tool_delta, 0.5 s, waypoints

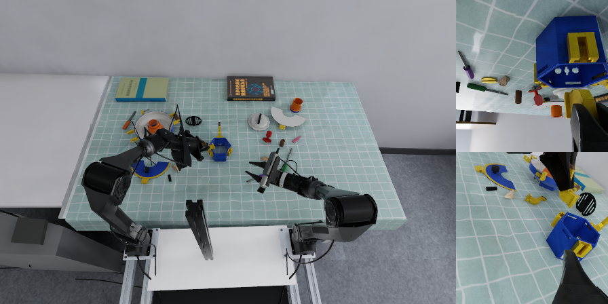R 101 814 425, -81 30 51, 39 -38 84, 31. L -78 836 535, 63 70 34, -46 -1 89, 9. Camera 968, 1 85 52, 100 -2 0

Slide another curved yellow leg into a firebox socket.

R500500500500500500501 L519509508494501493491
